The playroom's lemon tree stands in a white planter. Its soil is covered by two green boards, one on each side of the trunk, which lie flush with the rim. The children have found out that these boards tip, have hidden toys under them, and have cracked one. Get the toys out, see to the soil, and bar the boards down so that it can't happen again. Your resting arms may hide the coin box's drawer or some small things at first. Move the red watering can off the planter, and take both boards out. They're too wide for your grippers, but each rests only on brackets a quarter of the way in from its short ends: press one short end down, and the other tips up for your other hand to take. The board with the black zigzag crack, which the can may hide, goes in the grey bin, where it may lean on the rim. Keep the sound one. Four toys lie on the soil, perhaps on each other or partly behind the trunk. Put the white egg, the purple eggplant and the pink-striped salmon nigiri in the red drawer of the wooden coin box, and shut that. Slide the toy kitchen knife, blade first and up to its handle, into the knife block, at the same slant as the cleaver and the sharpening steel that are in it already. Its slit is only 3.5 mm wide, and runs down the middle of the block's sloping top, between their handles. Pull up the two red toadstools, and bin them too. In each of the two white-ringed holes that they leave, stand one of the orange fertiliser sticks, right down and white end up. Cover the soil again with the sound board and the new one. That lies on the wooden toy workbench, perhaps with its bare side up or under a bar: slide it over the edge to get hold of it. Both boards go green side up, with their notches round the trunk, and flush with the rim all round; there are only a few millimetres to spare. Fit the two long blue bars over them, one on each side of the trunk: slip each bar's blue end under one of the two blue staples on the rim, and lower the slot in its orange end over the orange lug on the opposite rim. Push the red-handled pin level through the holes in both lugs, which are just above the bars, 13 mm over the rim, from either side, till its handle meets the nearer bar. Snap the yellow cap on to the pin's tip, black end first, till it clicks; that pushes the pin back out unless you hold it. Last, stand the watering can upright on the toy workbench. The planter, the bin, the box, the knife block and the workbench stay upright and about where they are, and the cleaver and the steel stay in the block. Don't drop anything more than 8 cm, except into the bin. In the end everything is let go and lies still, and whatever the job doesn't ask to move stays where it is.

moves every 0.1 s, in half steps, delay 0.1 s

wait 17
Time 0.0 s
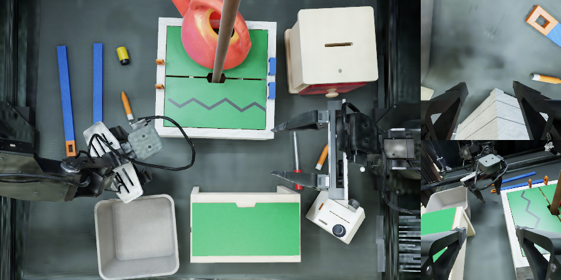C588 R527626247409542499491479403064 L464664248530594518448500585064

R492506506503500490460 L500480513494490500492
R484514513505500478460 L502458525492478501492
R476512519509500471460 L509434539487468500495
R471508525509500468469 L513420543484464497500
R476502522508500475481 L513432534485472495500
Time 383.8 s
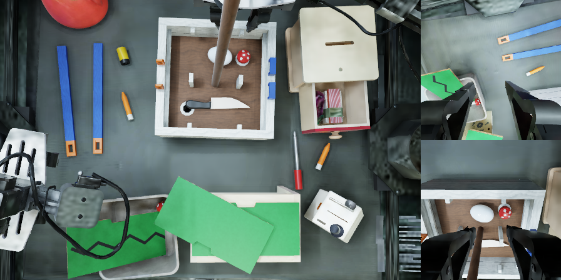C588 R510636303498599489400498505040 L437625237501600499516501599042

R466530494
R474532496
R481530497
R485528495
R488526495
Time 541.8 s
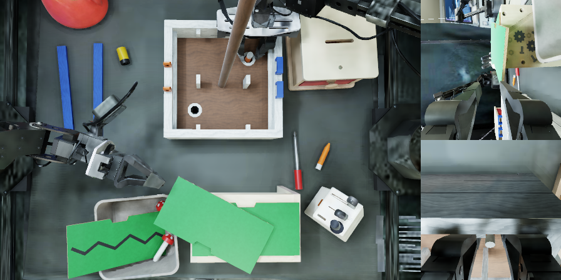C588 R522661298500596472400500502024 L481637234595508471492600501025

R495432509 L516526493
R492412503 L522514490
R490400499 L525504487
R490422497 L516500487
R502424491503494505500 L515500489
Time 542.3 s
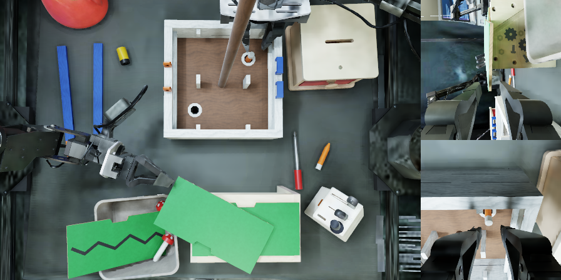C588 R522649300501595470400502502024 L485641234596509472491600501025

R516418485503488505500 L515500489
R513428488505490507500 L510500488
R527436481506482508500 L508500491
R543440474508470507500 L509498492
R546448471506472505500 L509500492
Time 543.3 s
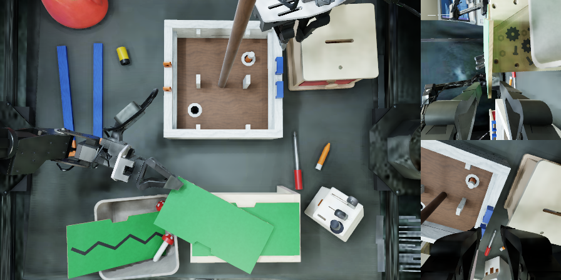C588 R535631295503598478406495467024 L489642232596509472491600501025

R507484485508454507500 L505498491
R506484484508454507500 L502498494
R506484487508454507500 L502498494
R505486485509454508500 L501498493
R506486487510456506500 L502498494
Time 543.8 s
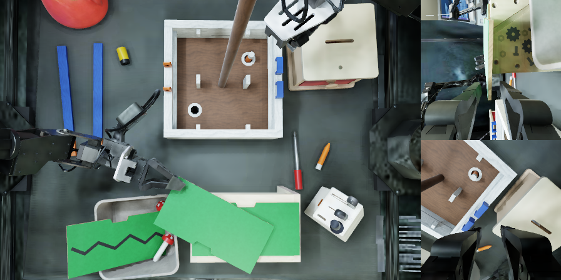C588 R537629294505599486423495436024 L490642232596509472490600501025

R503486487510456506500 L501498493
R503486487508454507500 L501498493
R497492492508454507500 L501498493
R490496494508454507500 L501496493
R477506502508458507500 L501498493
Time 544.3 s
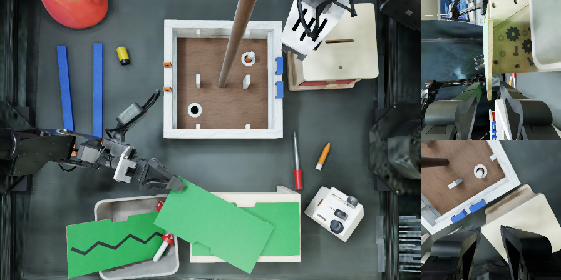C588 R539628295504600494449497414024 L490642232596509472490600501025

R470510504508462507500 L501498493
R469514505505468504500 L501496493
R470514504503476503500 L501496493
R472510502503484503500 L501498493
R473504501503488503500 L501498493
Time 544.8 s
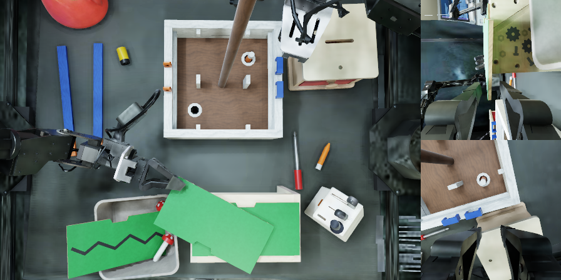C588 R536631297501600499470499405024 L490642232596509472490600501025

R473502498502488501500 L501498493
R474500496500490503500 L501496493
R477500496500490503500 L501498493
R477500496502490504500 L502498494
R477500496502490504500 L501498496
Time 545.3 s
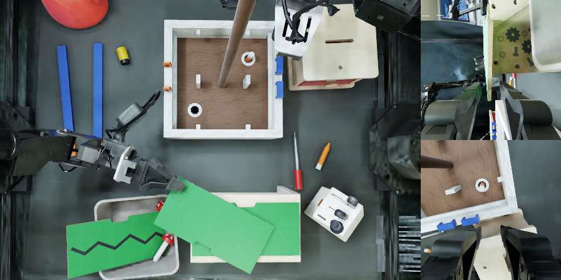C588 R533632299501600500476500403024 L490642232595509472490600501025

R480498493502492501500 L501496496
R484496491 L501498496
R485494490 L500498494
R488492490 L501498496
R488494490 L501496496
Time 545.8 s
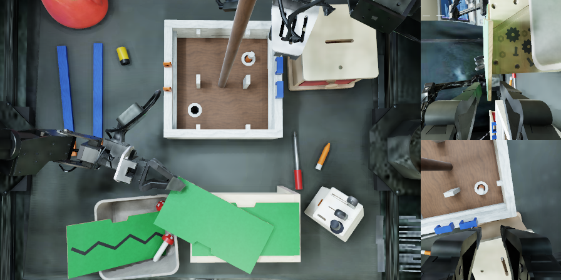C588 R532633300501600501478501403024 L490642232595509472490600501025

R488494490 L501498496
R488492490 L501498496
R488492490 L501498496
R488494490 L500498494
R488494490 L501498496
R488494490 L501498496
R488494490 L500498494
R488494490 L501496496
R489494491 L501498496
R494496495 L501498496
R497498497 L500498494
L501498496
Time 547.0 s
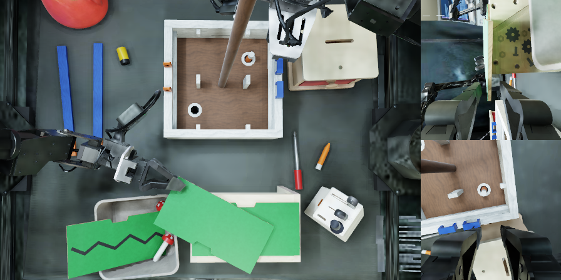C588 R531632299500600501479501402024 L490642232595509472490600501025

L501498496
R497500497499500502476 L501496496500502497475
R497500497499500502476 L501494496500502497475
R500500500500500500489 L501468496498500493488
R499500502 L501446498498500490500
L489432507496498486500
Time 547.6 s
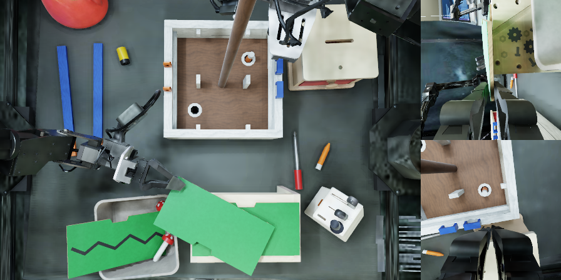C588 R531632298500600501479501402000 L490640232596508472492600501005

L475430513496498486500
L453454528497494495496
L437478543499490502496
L427494551499488507496
L449498535498492506496
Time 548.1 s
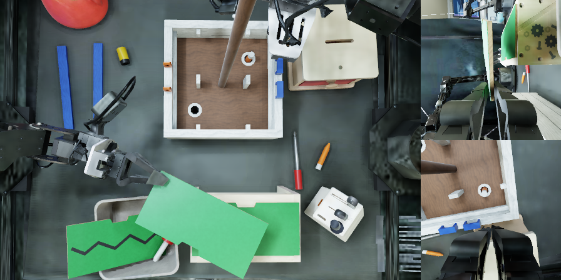C588 R531632298500600501479501402000 L482630236597503475497600499005

L458500543499492507496
L456500554499490510496
L450500573501486511496
L464502551501490508496
L471504552501490508496
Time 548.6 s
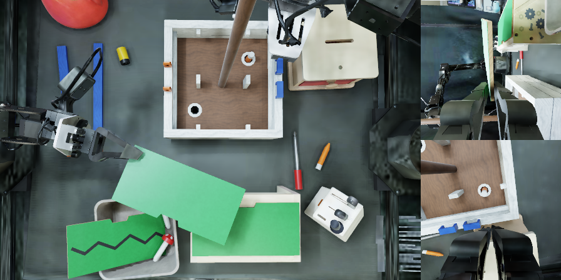C588 R531632298500600501479501402000 L472629248598508482492600498005

L472504560499490510496
L468502580501486511496
L476502559501488508496
L479500556502490507496
L479498561501490508496
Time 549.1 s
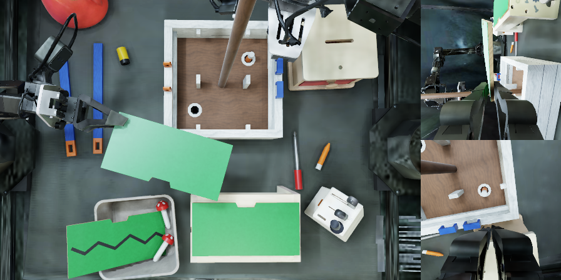C588 R531632298500600501479501402000 L466629261598514490485599497005

L475494584502486510496
L484494562502488507496
L482494561502490507496
L481492565502490507496
L476490587501484508496
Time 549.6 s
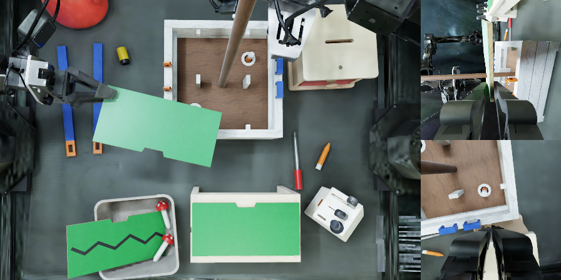C588 R531632298500600501479501402000 L461629273598521497479598496005

L482492564500488506496
L486494562502490507496
L488494569501490508496
L485492588501486508496
L488494566500488506496
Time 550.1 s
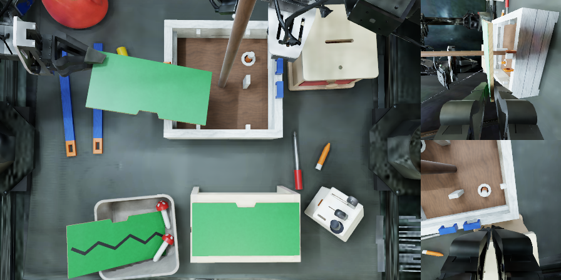C588 R531632298500600501479501402000 L457628288596527506473596494005

L498494567500488506496
L508494570499488507496
L509492576501488508496
L508492567502490507496
L505494546500492503496
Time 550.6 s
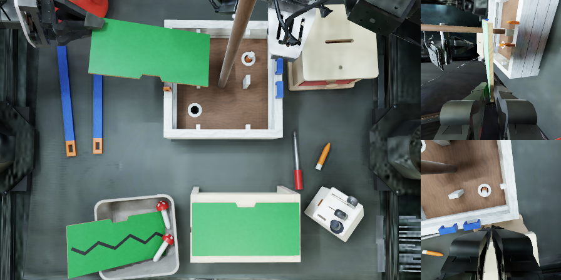C588 R531632298500600501479501402000 L457628302594533512468594492005

L509494539502492501496
L510496538500494503496
L511492536500494500496
L512494529500494500496
L510494525
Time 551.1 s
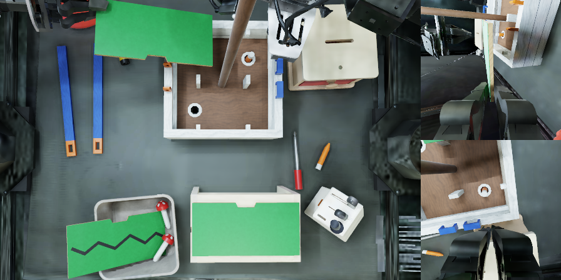C588 R531632298500600501479501402000 L458628309592535516466594491005

L509492523
L510492519500496500496
L508492518
L510492516
L510494513
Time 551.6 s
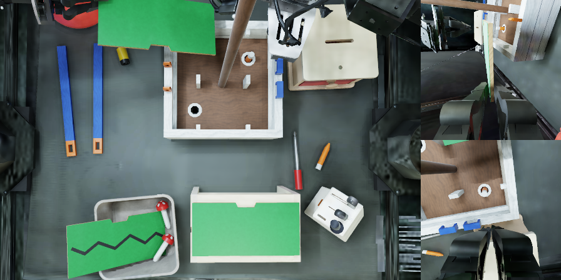C588 R531632298500600501479501402000 L459627313591536518465593490005

L508494509
L506494508
L506492505
L506492505
L505494504
L505492504
L505494504
L505494504
L505494504
L505494504
L505492504
L505494504
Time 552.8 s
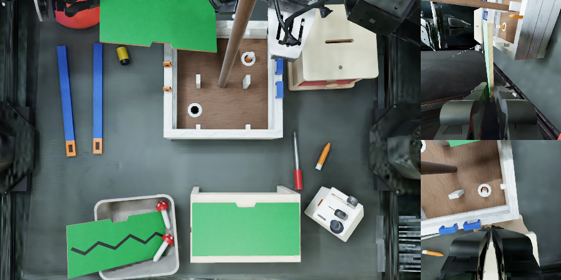C588 R531632298500600501479501402000 L460627314591536518465593490005

L503496503
L503496503
L503496503
L503498503
L502496504
L502496501
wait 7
L527498502500500503496
L552496500500500506496
L574500497502502507496
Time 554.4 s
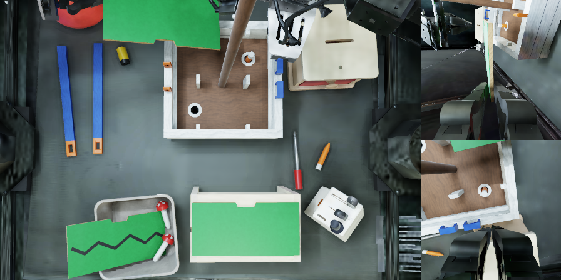C588 R531632298500600501479501402000 L462626314591537519465593490005

L580502495503504508496
L575502498502502507496
L568502500502502507496
L556502503502502507496
L548502502503502505496
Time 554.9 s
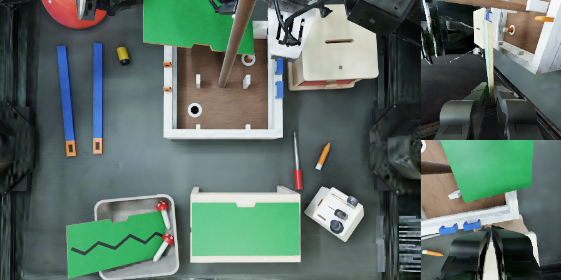C588 R531632298500600501479501402000 L479626313590541517460591491005

L538502501503502505496
L534500500
L527502497502502504496
L521502491500502506496
L513504490500504506496
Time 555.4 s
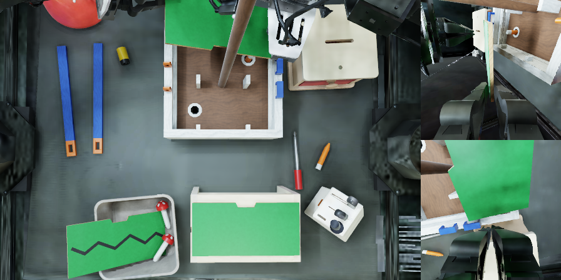C588 R531632298500600501479501402000 L487627313589544516457590491005

L512504489
L506504490500504503496
L505504491
L504506493500502503496
L503504490500504503496
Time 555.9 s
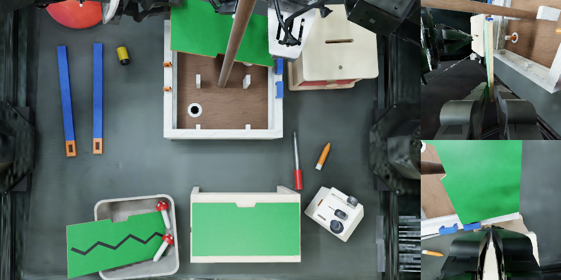C588 R531632298500600501479501402000 L489627310588545514455589491005

L502506489
L502504491500502503496
L501504493
L500504497
hold
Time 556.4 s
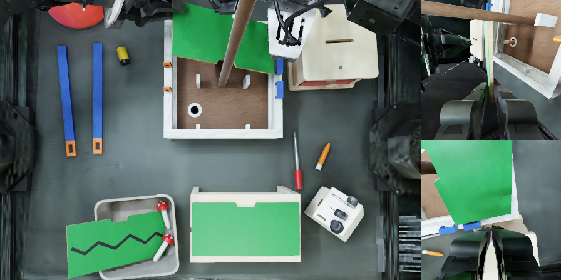C588 R531632298500600501479501402000 L489628308588547512454588491005

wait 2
L497504497
L497510495
L497514492
L496522489
L497524492
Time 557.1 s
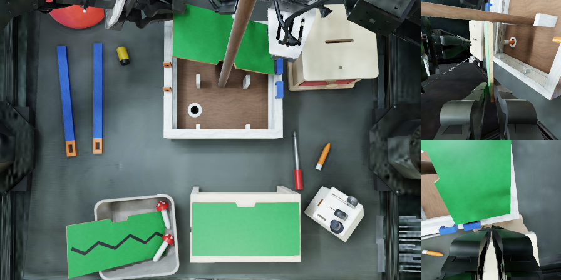C588 R531632298500600501479501402000 L490629308588546513454589492005

L497528495
L497528495
L495530496
L495524496500498503496
L495518493500496503496
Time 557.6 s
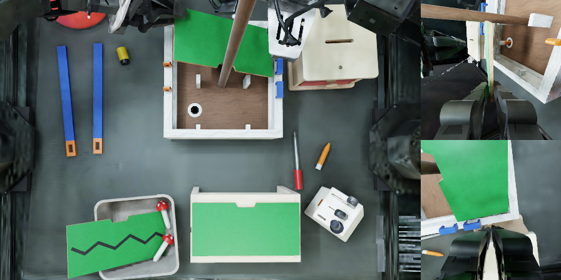C588 R531632298500600501479501402000 L490632307588546513455589492005

L494514492500494503496
L494514492500492503496
L492512493503494500496
L494508495505494497496
L496510499507498495496
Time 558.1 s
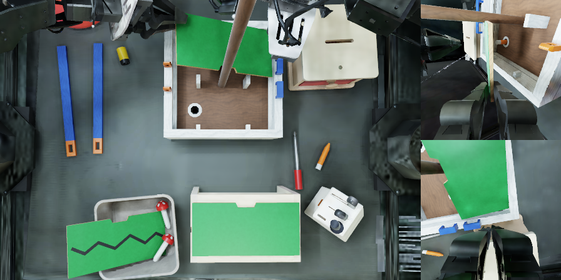C588 R531632298500600501479501402000 L490635306587547517454588491005

L497514500508498494496
R497520500 L497518500505500494496
R493538499 L496520499502500494496
R493552499 L496520499
R495558496 L496518499503500497496
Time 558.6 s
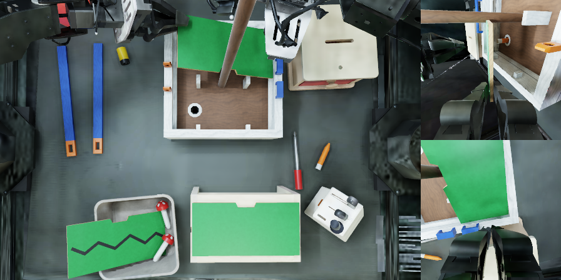C588 R529635299499600501480501402000 L491637306589541520459591497005

R495554496 L494518498
R497550495 L496518499501502498496
R501544496 L496518499
R502540494 L497518497501502498496
R504534495 L497518497
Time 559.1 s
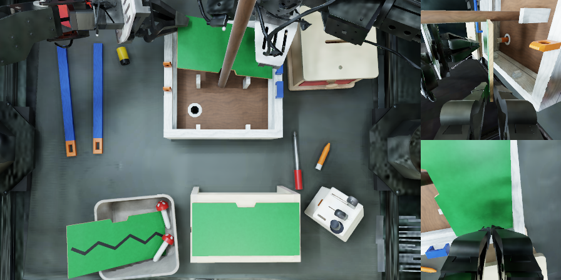C588 R528645299499600501480501402000 L491638307590538520461592500005

R505530494 L500520497500500500496
R507526495 L500518497
R507526495 L498516496
R507524495 L497516495
R505520494 L498518493
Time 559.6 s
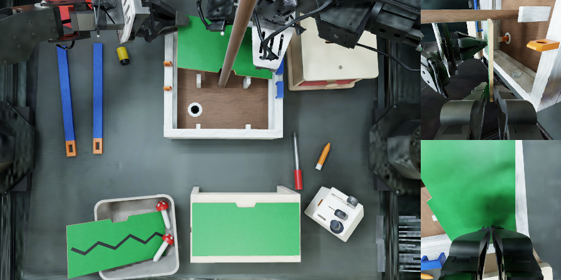C588 R527649299499600501480501402000 L491639307591537521463593500005

R507518495 L498512493
R507520495 L497514495
R505524494 L497512492
R505526494 L498512493
R507526495 L498512493
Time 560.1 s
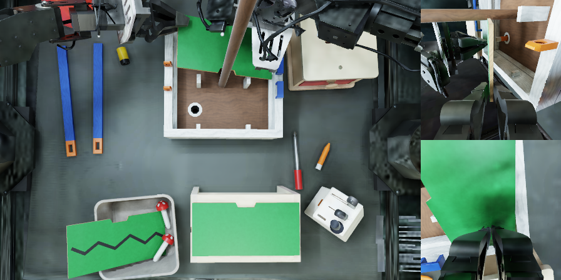C588 R527650299498600502480501402000 L491639307591537521462593500005

R505526494 L497512492
R505524494 L497512492
R507524495 L497512492
R505524494 L498512493
R505524494 L498512493
R505524494 L498512493
R505524494 L498512493
R505524494 L498512493
R505524494 L498510493
R505524494 L498512493
R505524494 L498512493
R505524494 L498510493
R505524494 L498510493
R505524494 L498510493500502503518
R505524494 L498510493500502503518
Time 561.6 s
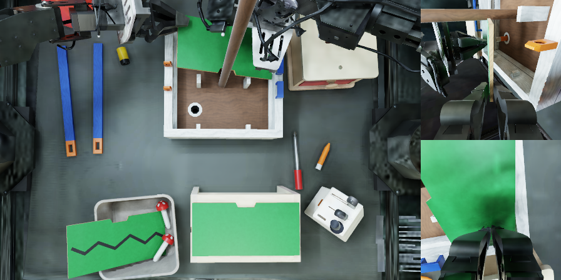C588 R527650299498600502480502402000 L491639307591537521462593500007

R505524494 L498508493502502501513
R507522495 L498506493
R507522495 L495506496
R507522495 L495508496
R507522495 L495508496
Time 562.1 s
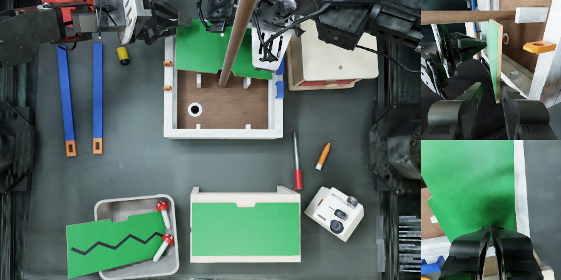C588 R527650299498600502480502402000 L491639307591537521462593501021

R507522495 L482500493
R507522495 L468496491
R507522495 L461488493
R507522495 L463484497
R507522495 L466488500
R507522495 L469492500
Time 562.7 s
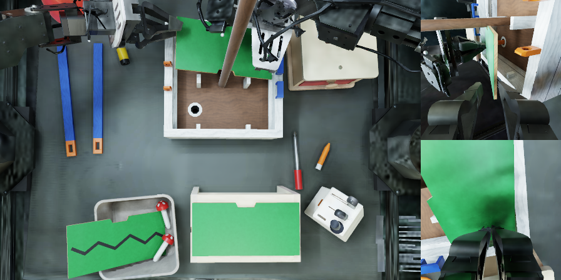C588 R527650299498600502480502402000 L487638304591538519461592501021

R507512495 L472492502
R507502495 L475492502
R508498494 L477494502
R507494495 L480494502
R503488497 L480494502
